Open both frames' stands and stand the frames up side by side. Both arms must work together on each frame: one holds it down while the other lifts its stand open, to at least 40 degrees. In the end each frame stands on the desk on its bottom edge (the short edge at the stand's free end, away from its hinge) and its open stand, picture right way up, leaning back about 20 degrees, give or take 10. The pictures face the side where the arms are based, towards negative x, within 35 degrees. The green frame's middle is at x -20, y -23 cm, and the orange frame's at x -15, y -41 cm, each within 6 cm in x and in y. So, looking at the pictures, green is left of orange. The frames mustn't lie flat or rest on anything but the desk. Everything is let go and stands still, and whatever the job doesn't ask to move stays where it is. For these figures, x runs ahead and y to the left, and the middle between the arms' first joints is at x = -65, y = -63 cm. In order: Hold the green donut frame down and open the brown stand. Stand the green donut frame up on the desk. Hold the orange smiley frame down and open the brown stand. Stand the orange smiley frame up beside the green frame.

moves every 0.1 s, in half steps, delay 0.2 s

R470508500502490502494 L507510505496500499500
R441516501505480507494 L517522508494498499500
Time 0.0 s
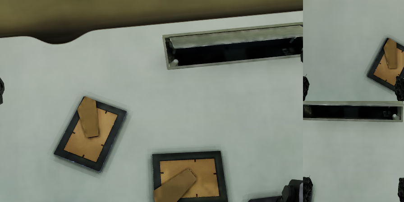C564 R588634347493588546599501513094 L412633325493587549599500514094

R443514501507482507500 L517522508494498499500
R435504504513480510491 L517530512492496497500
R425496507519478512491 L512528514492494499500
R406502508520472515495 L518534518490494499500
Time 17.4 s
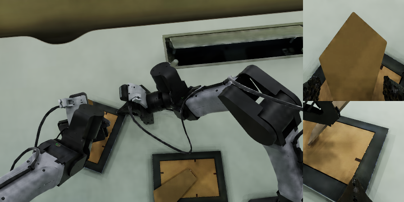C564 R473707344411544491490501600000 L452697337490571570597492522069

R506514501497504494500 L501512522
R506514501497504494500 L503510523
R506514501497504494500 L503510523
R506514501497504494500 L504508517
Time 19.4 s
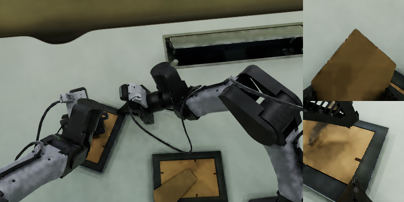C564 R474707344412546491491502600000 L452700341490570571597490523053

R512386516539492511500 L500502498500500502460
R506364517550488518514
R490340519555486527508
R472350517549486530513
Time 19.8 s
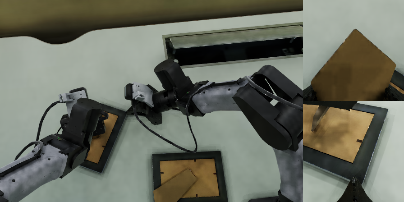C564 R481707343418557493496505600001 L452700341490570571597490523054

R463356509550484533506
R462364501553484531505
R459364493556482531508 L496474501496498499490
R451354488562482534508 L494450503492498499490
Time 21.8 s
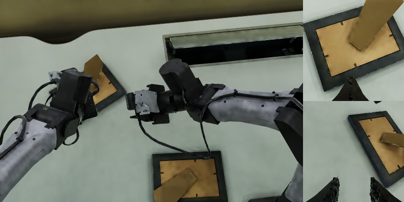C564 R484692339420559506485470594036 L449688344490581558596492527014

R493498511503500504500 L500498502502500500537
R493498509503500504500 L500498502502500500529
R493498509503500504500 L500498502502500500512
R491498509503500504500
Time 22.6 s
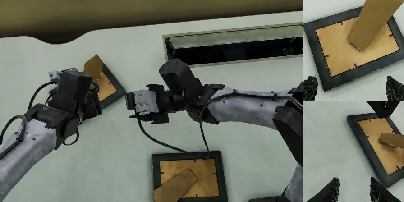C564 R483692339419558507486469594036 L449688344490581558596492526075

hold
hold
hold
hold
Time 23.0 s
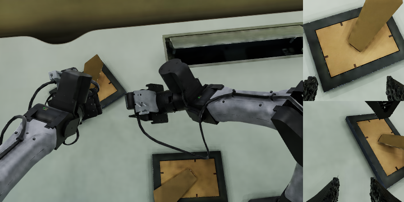C564 R483692340419558507486468594036 L449688345491580559596492526075

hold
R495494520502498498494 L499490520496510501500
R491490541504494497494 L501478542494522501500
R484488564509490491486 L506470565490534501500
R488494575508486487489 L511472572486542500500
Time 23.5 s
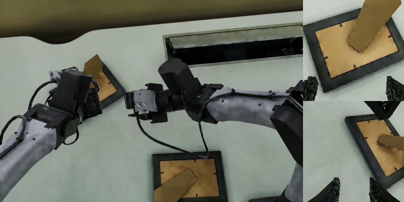C564 R482691341418557507485467593033 L449687346491580559597492524075

R499508552502486484494 L516492546482540502500
R501524542501484480488 L518504537480542501500
R499534538501482478489 L518508535478544501500
R497534536499482480494 L516508534480538499500
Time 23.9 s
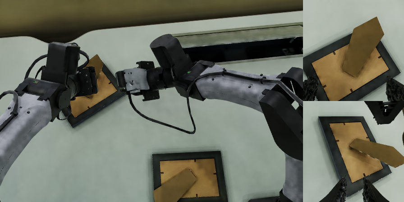C564 R477687355418557510482458589018 L448680358499580560599494510075

R501544524498484482491 L516512536480540499500
R505552511496486483492 L517518528480540497500
R502554502496488485500 L515522528480538497500
R505542495494490487500 L513524512482530498500
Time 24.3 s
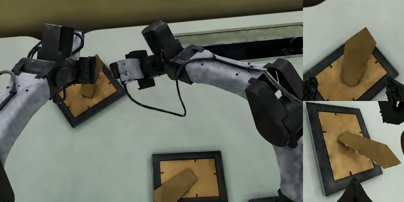C564 R473690364421561508474455585000 L449678366507583556600496494075

R509526491493494491500 L514530502482524496500
R509512489493496493500 L514536498482522496500
R509508489493496495500 L512538502484518496500
R509510489491498495500 L510538503486516496500
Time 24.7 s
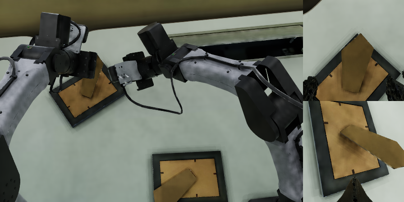C564 R472695365423564506469455584000 L450680370513585552598497481075

R511510489491498495500 L510534501487514494500
R509510489491498495500 L510530503489514495500
R507508493493498495500 L509528505489514495500
R504506497 L510526503489512495500
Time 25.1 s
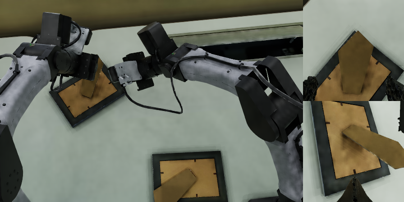C564 R473695364424565504467456584000 L450683371515586548597497475075

R504506499 L508522501491508493500
R504504499 L508518497491506493500
L507516495491504493500
L507516495491504493500
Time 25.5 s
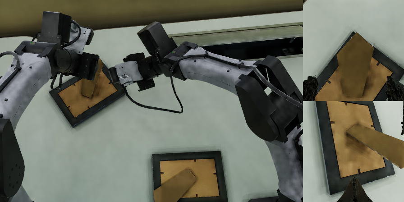C564 R473695363425566502466459585000 L450685372517587547596497471075

L507516495491502493500
L506516497491502495500
L504512497492502497500
L502506496
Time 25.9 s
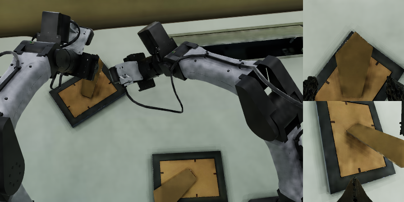C564 R474696363425566502466459585000 L451686372519587545595495470075

L501500496
hold
hold
hold
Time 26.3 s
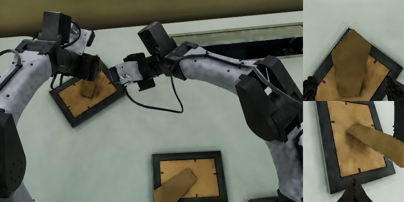C564 R474696363425566502466459585000 L451687371520588543595493470075

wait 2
R498520500 L504526513498500502500
R498534500 L509550521
R498538500 L509556521496502501500
R498542500 L510558519
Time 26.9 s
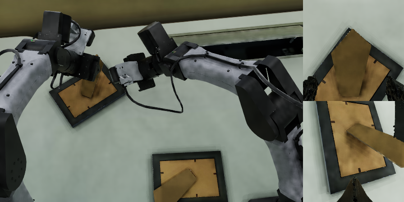C564 R474696363425566502466459585000 L451688372520589542595493470075

R494532501 L508546519
R491524505505500505500 L509540521508502503500
R491516505505500505500 L508534515506502503500
R491514505505500505500 L505538505
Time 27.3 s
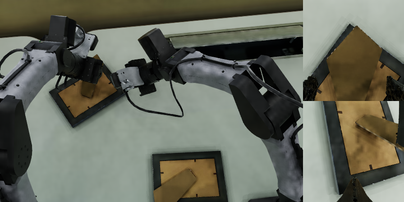C564 R474703363427568501465462586000 L451696374520590539595492470075

R494516503505500505500 L504538499
R494518503503500504500 L504538497
R494518503 L505540495
R494518503 L503542492
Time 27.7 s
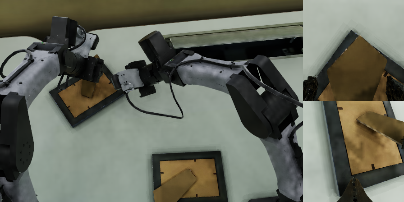C564 R474705363426567501466461585000 L452698376520589541595493469075

R494516503 L503544490
R494512503 L503538490
R494514501 L503538492
R496520501 L503538492
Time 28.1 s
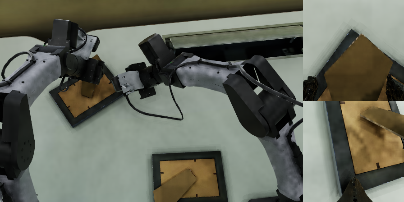C564 R474707363426567501466460585000 L452701376520589541595492469075

R498522500 L503538492
R498522500 L503536490
R500520498 L503530490
R502522496 L503526490
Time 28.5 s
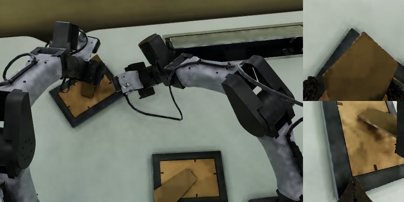C564 R473707364424565502466458584000 L452703377520589541595493469075

R502522496 L504526488
R502520496 L503522490
R502520496 L502512496
R505520495 L502504500
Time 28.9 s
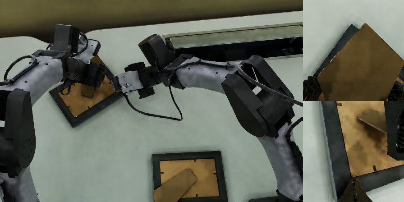C564 R473707364424565502466457584000 L452705375520589540595492469075

R507520495
R507520495497502494500
R507520495497502494500
R509520495497502494500
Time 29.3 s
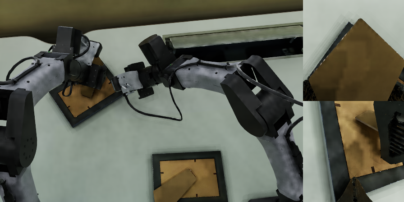C564 R472707364423564503467456583000 L452706375520589541595493469075

R508518497497502494500
R508518497497502494500
R508518497497502494500 L500500498498500500494
R508516497497502494500 L500500498498500500494
R506516497497502496500 L500500498500500500487
R506516497 L500500498500500500487
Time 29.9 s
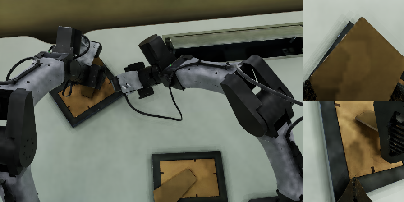C564 R472707364423564503467456583000 L452706375519589541595493469070

R506516497 L500500498500500500487
R506516497 L500498500500500500487
R506516497497502496500 L500498500500500500487
R507516495497502496500 L496498501500498500487
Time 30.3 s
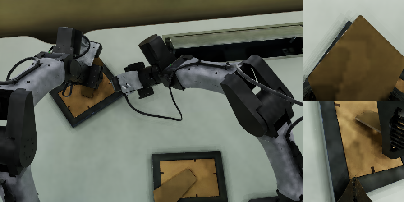C564 R472707364423563503467456583000 L453706375520589540595493469054

R507516495497502496500 L498498502500498500494
R506516497497502496500 L498498502500498500494
R508516497495502495500 L496494499504498497494
R508516497495502495500 L496492499511498493504
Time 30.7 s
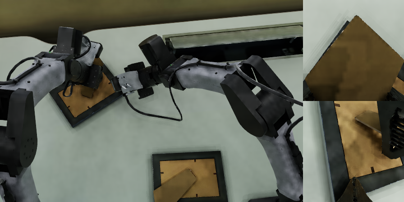C564 R472707364423563503467455583000 L453706375520589540595493469052

R507516495495502495500 L498488498517500492500
R507516495497502494500 L498484498519500490500
R507516495497502494500 L499482496519500490500
R509516495495502495500 L499482496519500490500
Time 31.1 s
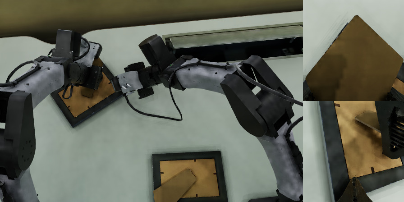C564 R472707364423563503467455583000 L453706375521587545595493468052

R508516497495502495500 L497482496519500490500
R508516497497502496500 L497482496520500488500
R507516495495502493500 L497482494520500488500
R507516495495502495500 L497482494520500488500
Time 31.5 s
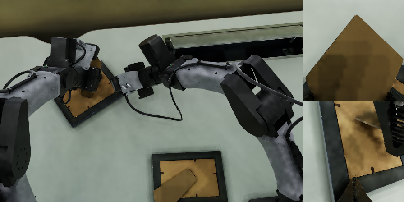C564 R472707364423563503467455583000 L453704375525581553594492467052

R507516495495502493500 L497482494520500488500
R509516495495502493500 L497484494520500488500
R507516495495502493500 L497486494513500492500
R508516497495502493500 L497490496507500495500
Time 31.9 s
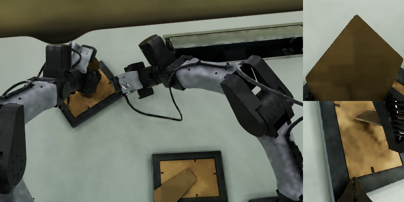C564 R472707364422563503467455583000 L453702375529574561594491467052

R508516497495502493500 L499492496
R508516497495502493500 L499494496
R509516495495502493500 L499494496
R507516495495502493500 L499494496
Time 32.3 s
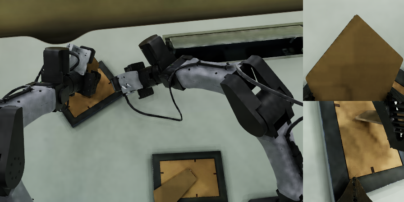C564 R472707364422563503467455583000 L452702374530571563594491466052

R507516495495502493500 L499494496
R509514495495502493500 L499494496
R508516497495502493500 L499496496
R508516497495502493500 L498496498
R509516495495502493500 L498496498
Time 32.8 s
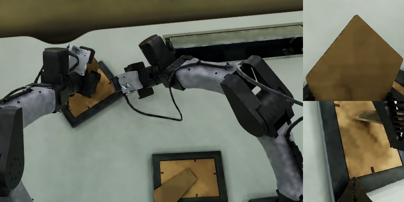C564 R472707364422563503467455583000 L452702374530570564594491466052

R509514495495502493500 L498496498
R509516495495502493500 L498496498
R509516495495502493500 L498496498
R509516495495502493500 L498496498
R509516495495502493500 L498496498
R508514497495502493500
R508516497495502493500
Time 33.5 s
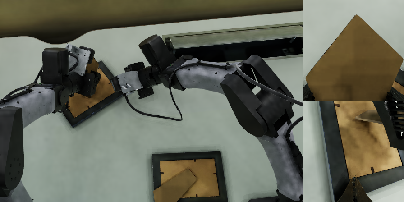C564 R472707364422563503467455583000 L452701374531570564593490466052

R509514495495502493500
R507514495495502493500
R507516495497502494500
R508484497497502494500 L500500502500498498490
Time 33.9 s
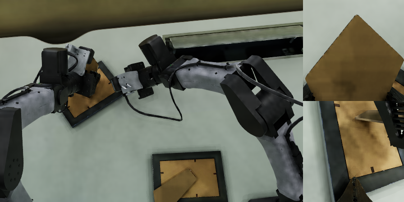C564 R472707364422563503467455583000 L452701374531571564593490466052

R508456497495502493500
R508432497495502493500
R523410497508510503500
R532386500522516515500
R531372492531518524514
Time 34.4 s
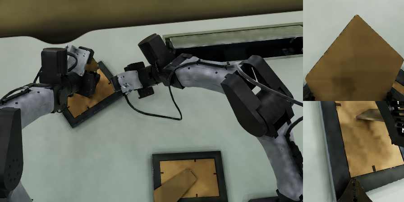C564 R473707363424565502466458584000 L452701374531571563593490466052

R509358495540518533511
R477344519543512540519 L504500502
R459334535541506542510 L504500502
R445338539537502539506 L502500502
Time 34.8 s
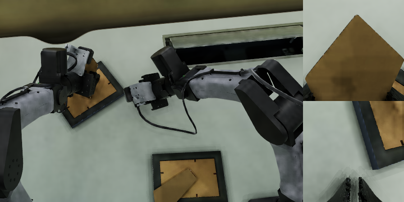C564 R485710356430571508471461587014 L452701373531571563593490466052

R449348534534498537500 L502500502
R452352528532498534500 L502500502
R452352526532496536500
R455360524528496534500
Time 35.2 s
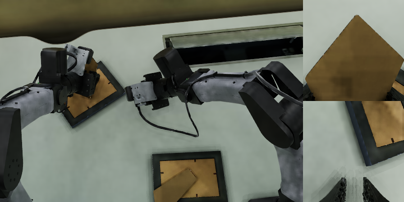C564 R485708358429569514475456586021 L452701374531571564594489467052

R458374497534502535500
R464398467534508533500
R470432436535512529510 L502476496499500504490
R475460426529516524510 L501452490495498505490
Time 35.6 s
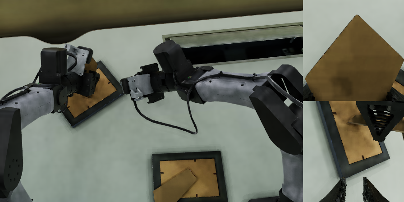C564 R480694359421557521481444580021 L452701374531571564594489467052

R485472458524518519506 L499448490495498505490
R486464468526522521509 L494428481490492513490
R486454468527524524508 L493408477488488519490
R488456470526520521505 L494404483492488519490
